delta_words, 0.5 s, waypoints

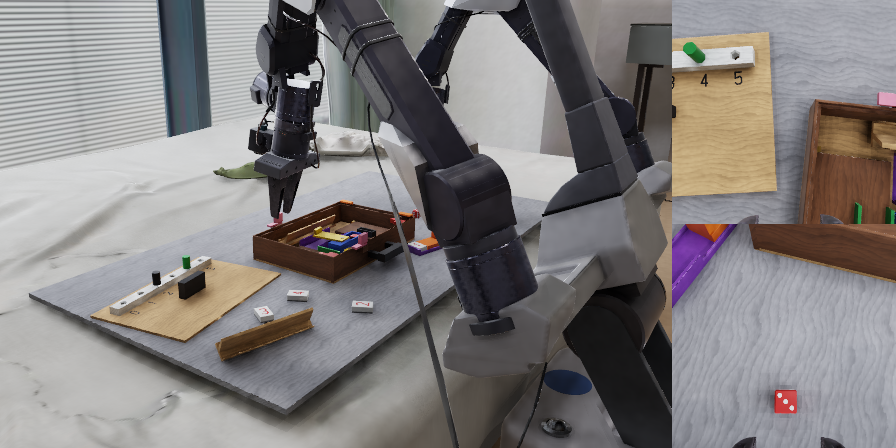R 174 355 1301, -10 97 -24, -93 -1 36, 31. L -85 306 990, -16 98 8, 47 0 89, 29. Camera 436, 0 32 95, 100 0 0

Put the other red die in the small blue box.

R left 7 down 41 near 19 tipaway 0 open 1 L right 0 open 1
